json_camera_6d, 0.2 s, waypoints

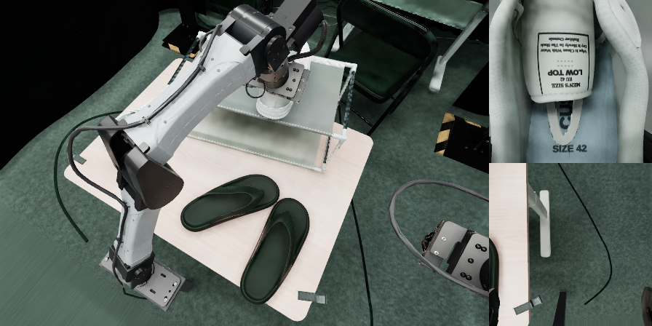R 323 141 383, 23 9 97, 87 44 -24, 98. L 76 -178 594, 20 -5 98, 92 34 -17, 78. Camera 713, 0 -47 -88
{"right": {"position": [0.323, 0.141, 0.383], "rotation": [0.447, -0.894, -0.025, 0.865, 0.439, -0.242], "gripper": 0.098}, "left": {"position": [0.076, -0.178, 0.594], "rotation": [0.328, -0.937, -0.119, 0.923, 0.345, -0.169], "gripper": 0.078}}

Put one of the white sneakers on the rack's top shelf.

{"right": {"position": [0.323, 0.141, 0.383], "rotation": [0.447, -0.894, -0.025, 0.865, 0.439, -0.242], "gripper": 0.098}, "left": {"position": [0.076, -0.176, 0.596], "rotation": [0.328, -0.937, -0.123, 0.922, 0.346, -0.174], "gripper": 0.038}}
